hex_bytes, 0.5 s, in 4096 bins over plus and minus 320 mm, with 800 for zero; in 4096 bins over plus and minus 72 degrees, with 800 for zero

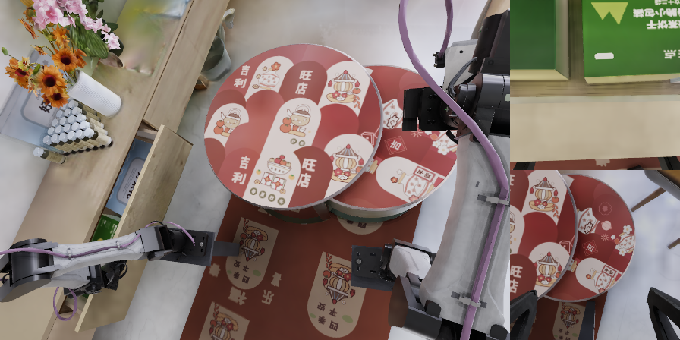R 179 526 252, 3 88 47, 100 1 -10, 90. L -827 915 -22, -43 87 22, 35 -7 93, 90. Camera 839, -29 91 30, 95 30 0

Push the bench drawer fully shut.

8008008008008008000009538029047F586A803001
